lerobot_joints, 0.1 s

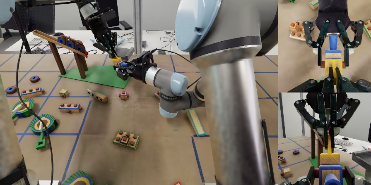R joints 104 -48 117 -242 -51 -6, 555 70 199, 61 79 -11, 79 -61 3, 53. L joints -94 -113 -77 -96 65 127, 573 95 244, -27 -43 -86, -81 59 -4, 6. Camera -67 -31 587, 74 2 -67, 2 -100 -1
{"right_j1.pos": 103.8, "right_j2.pos": -47.9, "right_j3.pos": 117.3, "right_j4.pos": -241.9, "right_j5.pos": -51.0, "right_j6.pos": -6.2, "right_grip.pos": 61, "left_j1.pos": -93.6, "left_j2.pos": -113.3, "left_j3.pos": -76.6, "left_j4.pos": -95.8, "left_j5.pos": 64.8, "left_j6.pos": 127.3, "left_grip.pos": 7}

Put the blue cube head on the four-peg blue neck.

{"right_j1.pos": 103.8, "right_j2.pos": -47.9, "right_j3.pos": 117.2, "right_j4.pos": -242.0, "right_j5.pos": -50.9, "right_j6.pos": -6.2, "right_grip.pos": 16, "left_j1.pos": -93.6, "left_j2.pos": -113.3, "left_j3.pos": -76.1, "left_j4.pos": -96.8, "left_j5.pos": 64.8, "left_j6.pos": 127.5, "left_grip.pos": 0}
